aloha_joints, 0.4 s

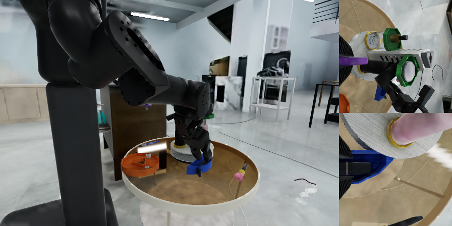R joints -5 -31 29 -98 -36 52 -9, 407 -191 60, 47 19 -86, 39 -92 0, 24. L joints 48 54 7 -140 27 21 -15, 289 152 282, 53 -66 -54, -78 -63 0, 10. Camera -2 -698 377, 44 87 -21, 89 -45 1
[0.841, 0.947, 0.121, -2.451, 0.475, 0.359, -0.264, 0.11, -0.084, -0.544, 0.514, -1.707, -0.629, 0.906, -0.156, 0.26]

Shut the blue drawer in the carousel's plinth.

[0.841, 0.947, 0.121, -2.451, 0.475, 0.359, -0.264, 0.00, -0.061, -0.562, 0.498, -1.748, -0.648, 0.929, -0.170, 0.24]
